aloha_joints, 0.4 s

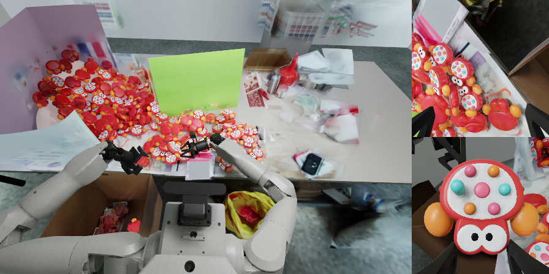R joints -57 -33 66 89 -67 -27 59, 534 115 174, -36 92 -13, 88 29 -37, 50. L joints 41 94 -37 -127 12 -13 63, 432 303 216, 24 -45 -86, -63 60 -49, 90. Camera -85 -24 1097, 63 0 -78, 4 -100 2
[0.712, 1.634, -0.654, -2.221, 0.205, -0.229, 1.099, 1.00, -1.001, -0.570, 1.157, 1.547, -1.164, -0.465, 1.029, 0.55]

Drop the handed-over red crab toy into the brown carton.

[0.798, 1.403, -0.600, -2.159, 0.166, -0.193, 1.255, 1.00, -1.001, -0.570, 1.157, 1.547, -1.164, -0.465, 1.029, 0.39]
